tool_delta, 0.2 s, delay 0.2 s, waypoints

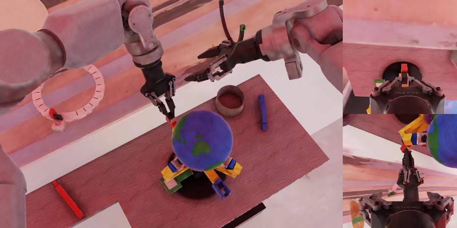R 49 718 492, -82 57 7, -33 -38 -86, 102. L -3 855 435, 29 87 -41, 82 -1 57, 13. Camera 882, 0 89 46, 100 0 0

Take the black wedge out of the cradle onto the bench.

R500500500500500500499 L485500477500501500487
